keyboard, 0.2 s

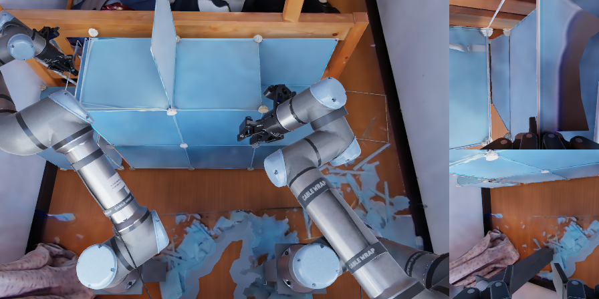R 63 863 388, -57 82 0, 82 57 0, 44. L -627 1097 800, 39 92 0, 92 -39 2, 4. Camera 1794, 0 93 38, 100 0 0

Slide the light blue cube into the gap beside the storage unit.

R> x1 L> d2 f1 w1 x4
